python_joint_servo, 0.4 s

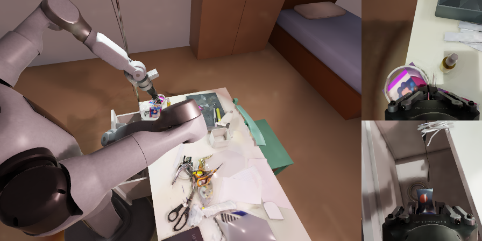R joints -165 -82 74 115 123 2 52, 270 51 372, 26 25 -93, 68 -73 -1, 35. L joints -35 -66 120 -82 -134 20 -11, 584 148 426, 31 -14 -94, -43 -90 0, 4. Camera 116 -453 1260, 44 40 -81, 67 -74 0
right.servo_j([-2.881, -1.437, 1.295, 2.000, 2.149, 0.029, 0.901])
right.gripper.move(0.035)
left.servo_j([-0.610, -1.150, 2.094, -1.429, -2.342, 0.349, -0.184])
left.gripper.move(0.004)

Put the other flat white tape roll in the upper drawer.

right.servo_j([-2.899, -1.453, 1.271, 1.971, 2.138, 0.047, 0.884])
right.gripper.move(0.000)
left.servo_j([-0.611, -1.152, 2.096, -1.429, -2.343, 0.348, -0.183])
left.gripper.move(0.000)
